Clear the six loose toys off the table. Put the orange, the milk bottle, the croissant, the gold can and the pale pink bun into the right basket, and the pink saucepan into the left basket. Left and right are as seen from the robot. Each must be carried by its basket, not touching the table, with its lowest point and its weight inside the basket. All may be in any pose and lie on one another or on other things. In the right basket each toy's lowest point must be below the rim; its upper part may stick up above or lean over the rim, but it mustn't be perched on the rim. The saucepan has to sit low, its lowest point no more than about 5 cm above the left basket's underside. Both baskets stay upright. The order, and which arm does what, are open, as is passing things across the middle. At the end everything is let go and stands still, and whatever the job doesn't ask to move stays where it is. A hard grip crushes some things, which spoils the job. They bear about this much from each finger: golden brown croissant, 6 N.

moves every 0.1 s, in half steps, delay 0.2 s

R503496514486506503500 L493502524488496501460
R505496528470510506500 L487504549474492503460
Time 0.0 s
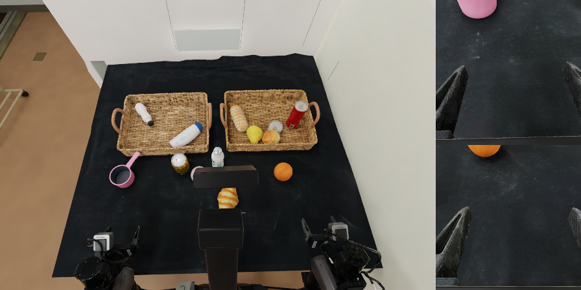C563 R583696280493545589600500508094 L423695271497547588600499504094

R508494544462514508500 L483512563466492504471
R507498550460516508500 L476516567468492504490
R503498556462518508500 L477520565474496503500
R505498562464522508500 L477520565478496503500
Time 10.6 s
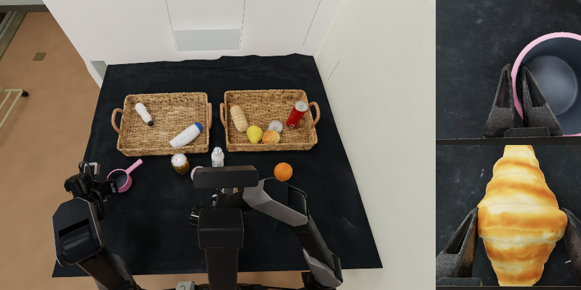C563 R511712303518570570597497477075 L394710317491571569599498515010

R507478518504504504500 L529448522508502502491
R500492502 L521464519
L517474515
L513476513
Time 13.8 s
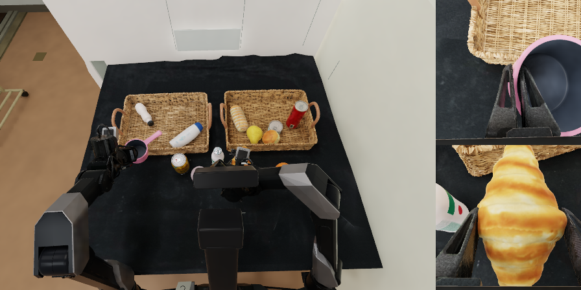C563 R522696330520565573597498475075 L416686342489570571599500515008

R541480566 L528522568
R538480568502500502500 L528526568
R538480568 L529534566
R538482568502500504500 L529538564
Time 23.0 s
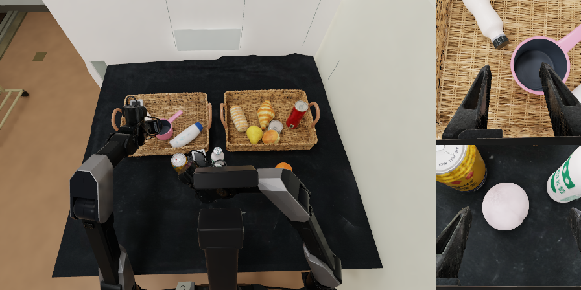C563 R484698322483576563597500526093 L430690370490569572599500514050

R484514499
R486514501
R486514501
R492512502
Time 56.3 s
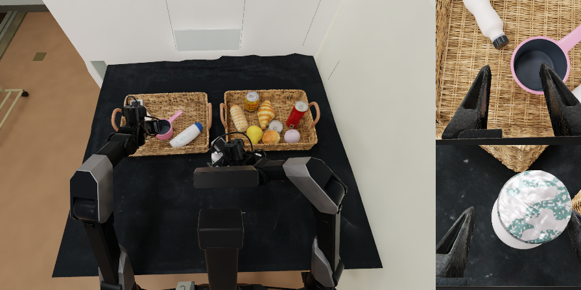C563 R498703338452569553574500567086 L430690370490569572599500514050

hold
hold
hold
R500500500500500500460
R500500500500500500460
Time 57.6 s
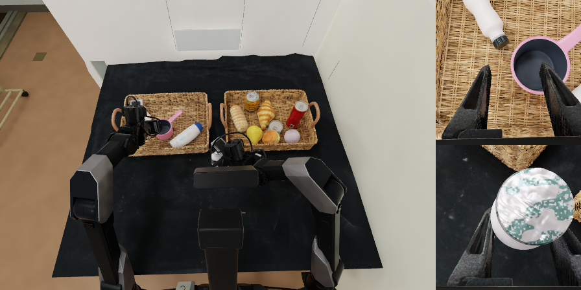C563 R498704338452570553574500567049 L430690370490569572599500514050

R522374543508490508490
R534372568511494513490
R546394579509496511490
R531436550506498506490
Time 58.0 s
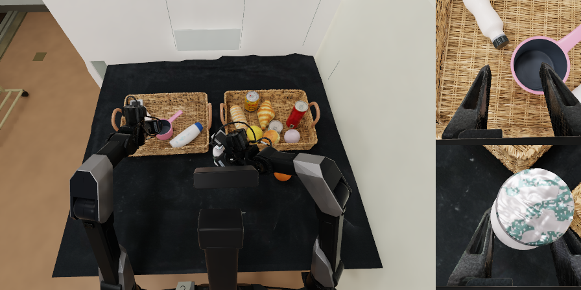C563 R501692341450573547568500573049 L430690370490569572599500514050

R511464525506502506490
R498484502
R498486502
R498484504
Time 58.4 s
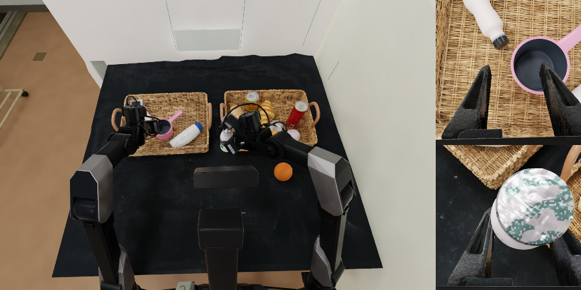C563 R506684349448571548567500574049 L430690370490569572599500514050

R498484504
R498484504
R500486502
R500490502
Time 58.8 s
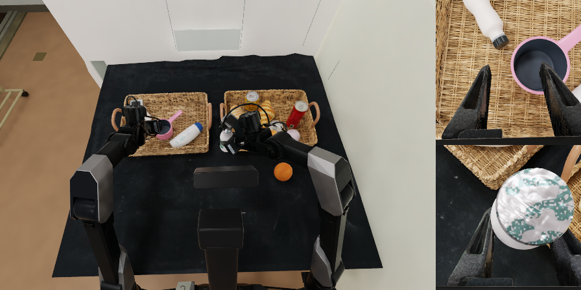C563 R506684349448571548567500574049 L430690370490569572599500514050

R500492502
R500496500
hold
hold
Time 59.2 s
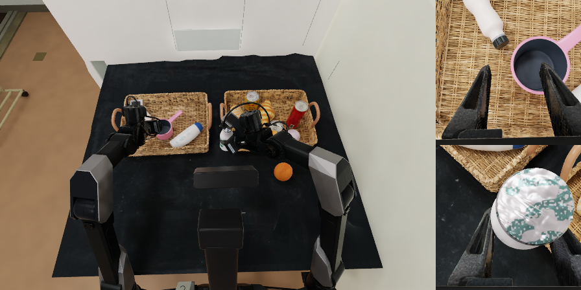C563 R506682349447569549567500574049 L430690370490569572599500514050

hold
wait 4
R515494523500496500490
R532486544500492500490
R547494565502496500490
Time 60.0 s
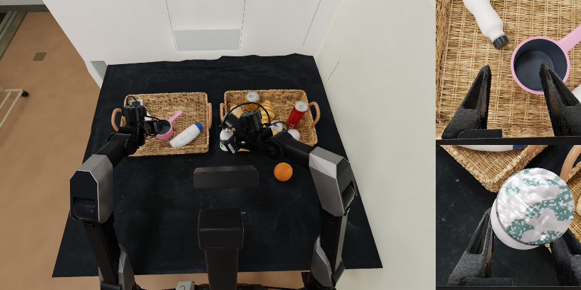C563 R506682349446569547566501575049 L430690370490569572599500514050

R549510565502496498490
R545538554498494496490
R541554548496492496490
R534570534494492496490
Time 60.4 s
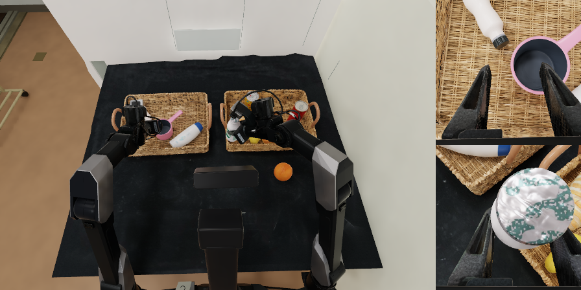C563 R513680359442568545561500579049 L430690370490569572599500514050

R525572523496494496490
R515558511496496496490
R510548505
R504540504
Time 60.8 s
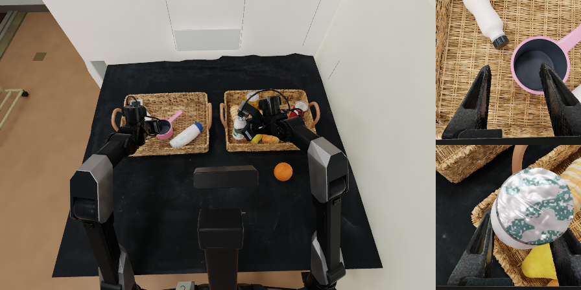C563 R520690365441569541557500582049 L430690370490569572599500514050

R504540502
R502534500496498498490
R502530500
R502526502
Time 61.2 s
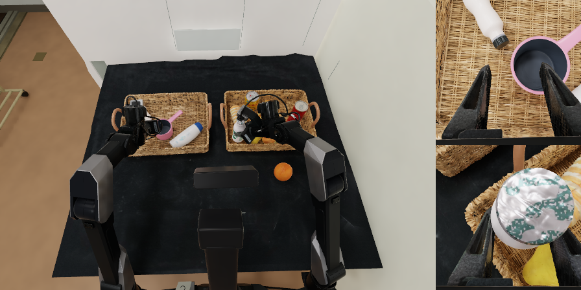C563 R519696365440569540556500583049 L430690370490569572599500514050

R502522502
R502524502
R502524502
R502526502
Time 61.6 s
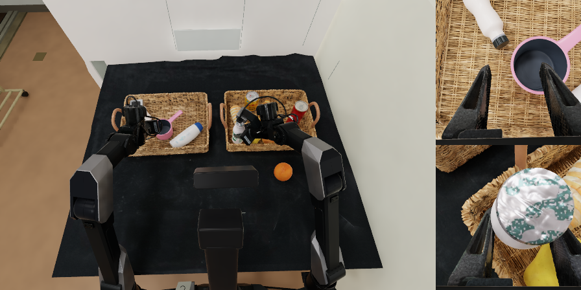C563 R519699365440570539555500583049 L430690370490569572599500514050

R502520500
R502514500
R504508500
R504506502
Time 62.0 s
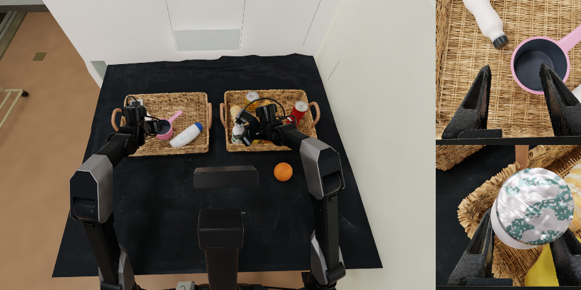C563 R519701365440570539555500583049 L430690370490569572599500514050

R504508500
R502506500
R502506500
R502506500
R502506500
R502504500
hold
R502502500500500498537
R502500500500500498537
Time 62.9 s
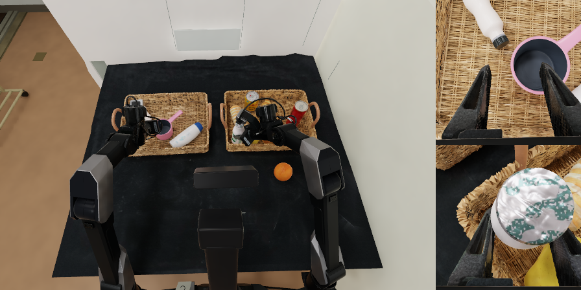C563 R519702366440570539555501583049 L430690370490569572599500514050

R500500498500500500530
R500502498500500500510
hold
hold
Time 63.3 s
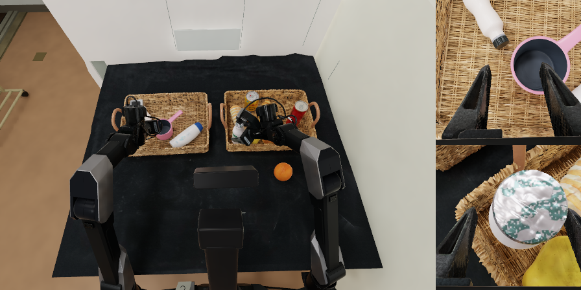C563 R519701366440569540555500583083 L430690370490569572599500514050

hold
R511476491
R521452483498502500500
R537436474502512500500
R548434466504520502500
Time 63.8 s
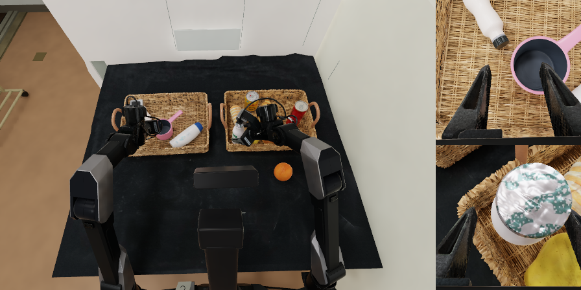C563 R520701364440571538555501584084 L430690370490569572599500514050

R552450455504524502500
R554460455504526500500
R553472449502526500500
R553478451504526502500
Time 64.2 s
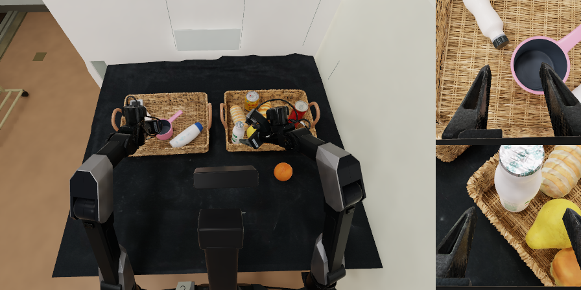C563 R529693358446571546566501575084 L430690370490569572599500514050

R551486449504524502500
R553492449504524500500
R553496449502524500500
R553500449502524502500
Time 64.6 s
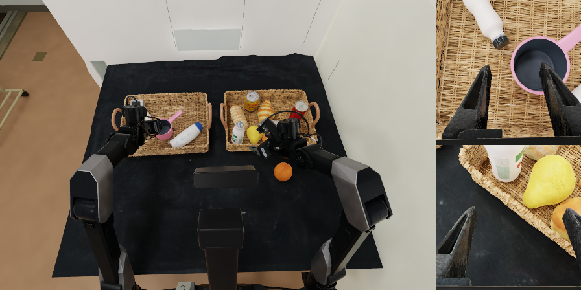C563 R539691349456570555578500562084 L430690370490569572599500514050

R551502449502526500500
R551506449502526500500
R549506451504524502500
R547510450502524500500
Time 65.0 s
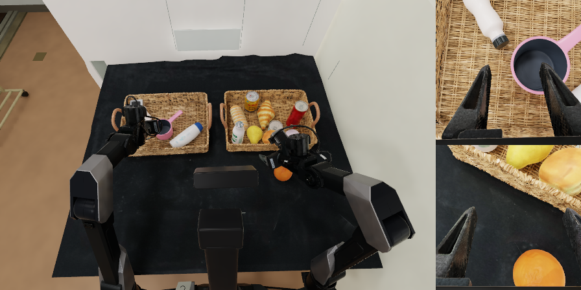C563 R549693339467571562588500547084 L430690370490569572599500514050

R530504468502516500500
R523502473502512502500
R527504475502514502500
R528508471500512500500
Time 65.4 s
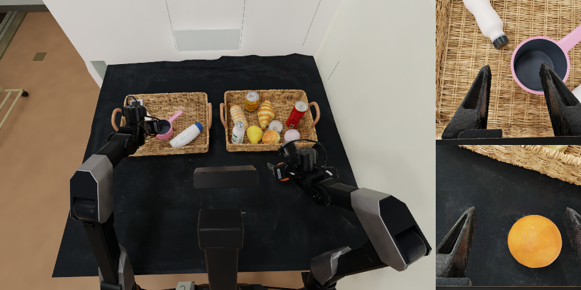C563 R557696332476570567594500534084 L430690370490569572599500514050

R517502483502506500500
R513500487502504500500
R515500489502506500500
R515502487
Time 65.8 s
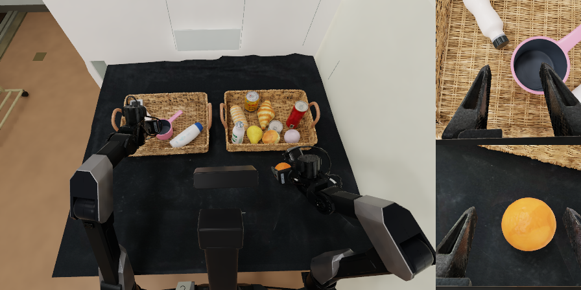C563 R561697328480570568596500528084 L430690370490569572599500514050

R513502489
R511500491502504500500
R510500493
R509500490
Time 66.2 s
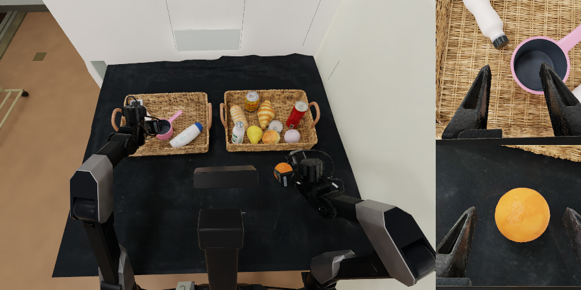C563 R563698325482570569597499525084 L430690370490569572599500514050

R511502491
R506500494
R502498498
R500496500
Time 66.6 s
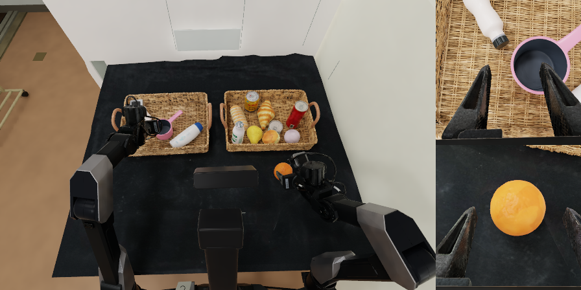C563 R565699324484570569597499524084 L430690370490569572599500514050

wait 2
R497520510500500502510
R497540518500500502510
R499542512496500498505
R498546506494500498500
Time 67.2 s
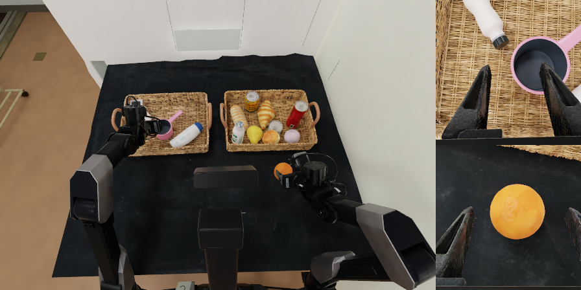C563 R565699325482568571597501523090 L430690370490569572599500514050

R498540508
R498542506
R500530500
R498524502
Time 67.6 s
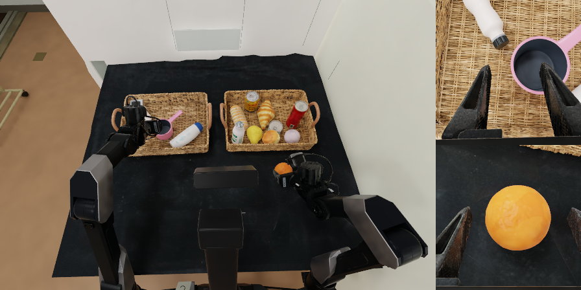C563 R565706327483568571597501523093 L430690370490569572599500514050

R498520504
R498524502
R500524500
R500518500
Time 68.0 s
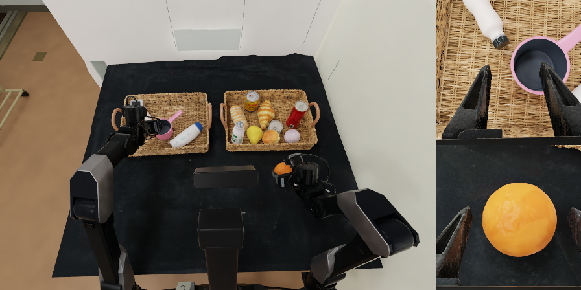C563 R564709328483569571597501523093 L430690370490569572599500514050

R500518500
R498518502
R500518502
R500512500
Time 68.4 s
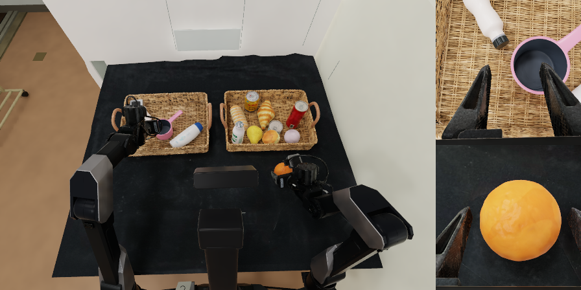C563 R564712329483569571597501523093 L430690370490569572599500514050

R500508498
R500504498
R500504500
R500504500
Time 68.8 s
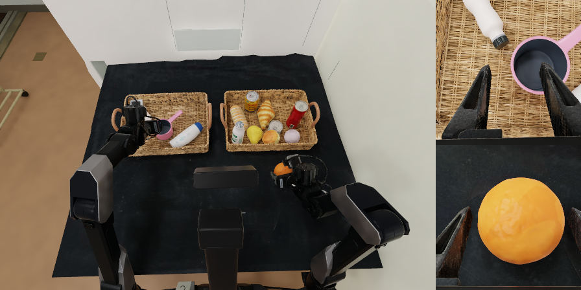C563 R564713329483569570597501523093 L430690370490569572599500514050

hold
hold
hold
hold
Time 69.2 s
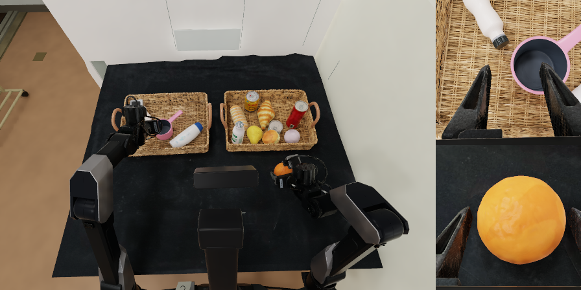C563 R564714329483569570597500523093 L430690370490569572599500514050

R500500500500500500460
R500500500500500500460
R500500500500500500460
R500500500500500498460
R500500500500500498460
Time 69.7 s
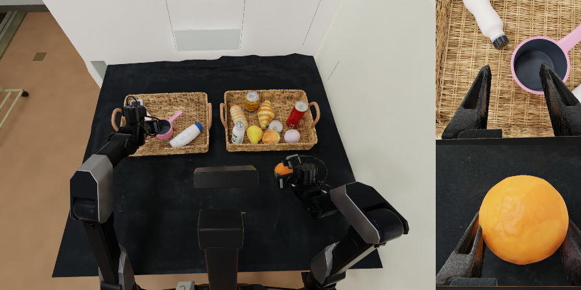C563 R564714329483570570597500523061 L430690370490569572599500514050

R498500500500498500460
R498500500500500500460
R498472504
R496442508
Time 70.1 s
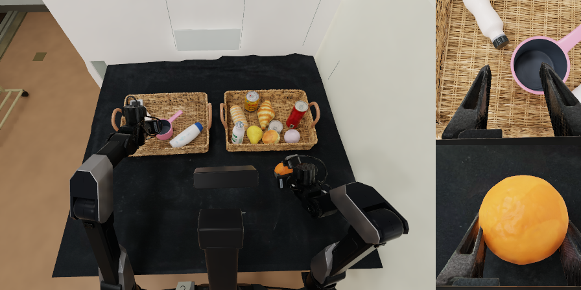C563 R564714329483570570597500524060 L430690370490569572599500514050

R488414535502498502490
R477394565508496504490
R483426549508498502490
R493466522506500502490
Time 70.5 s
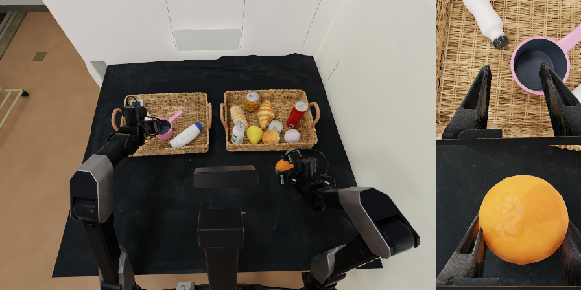C563 R563706331483573566597499525060 L430690370490569572599500514050

R500496500
R500496500
R500496500
hold
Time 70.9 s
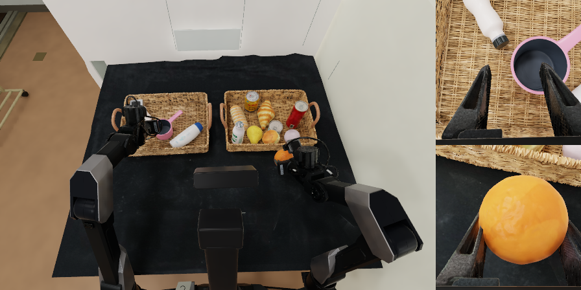C563 R562699336482571569597500525060 L430690370490569572599500514050

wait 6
R489486523
R481472547500498500490
R474466567
R474478567500496500490
R472486569
R472492571
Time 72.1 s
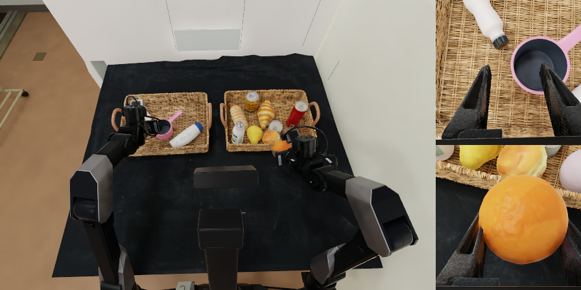C563 R559694343481570569597500526060 L430690370490569572599500514050

R470498571
R470504571496498498490
R472510571
R470514573498498498490
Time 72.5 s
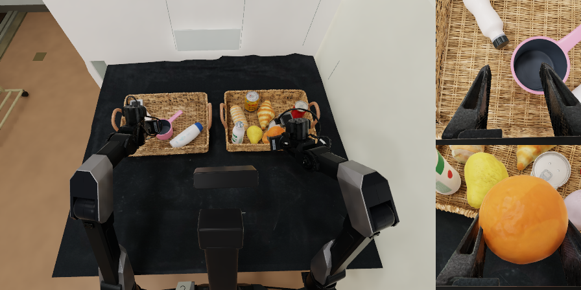C563 R554689358480570569596501527060 L430690370490569572599500514050

R470522573
R470526571
R472534571
R472540569498498498490
